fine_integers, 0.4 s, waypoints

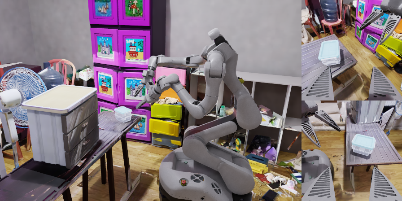R 532 -262 138, 18 64 -74, 97 -26 0, 119. L 476 -81 133, 49 -51 -71, -72 -70 0, 119. Base. Camera 94 1763 862, 17 -92 -34, -98 -18 0
53221,-26211,13821,-20541,-15745,-7923,11917,47647,-8106,13306,24427,-10340,10123,11892,0,0,0

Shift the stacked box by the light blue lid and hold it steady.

53205,-26223,13801,-20550,-15725,-7903,11917,47647,-8106,13306,24422,-10342,10104,11892,1496,-1322,244
